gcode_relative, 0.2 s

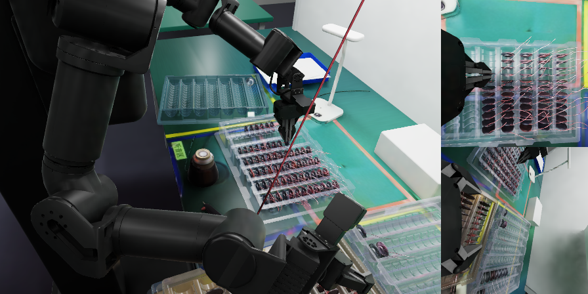R 357 -440 156, 75 29 -59, 37 -93 1, 107. L 478 56 61, 1 -18 -98, -100 0 -1, 7. Camera 26 -731 727, 21 75 -63, 96 -27 0

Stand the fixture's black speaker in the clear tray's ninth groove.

T2 G91 G1 X-0.4 Y0.0 Z-0.5 A0.0 B0.0 C0.0 S0.0
